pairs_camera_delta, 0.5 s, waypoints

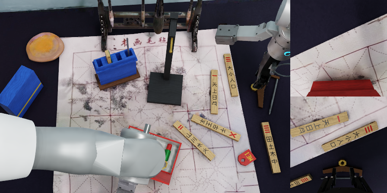R 295 -45 857, 0 42 91, 34 -85 40, 28. L 1 140 788, 6 17 98, -96 -26 11, 31. Camera 808, 0 -41 -91

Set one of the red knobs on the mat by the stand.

R: position x=+0 y=+0 z=+0 rotation rx=+0.0 ry=+0.0 rz=-0.1 grip=+1 | L: position x=+0 y=+2 z=+11 rotation rx=-0.3 ry=+0.0 rz=-0.4 grip=-1
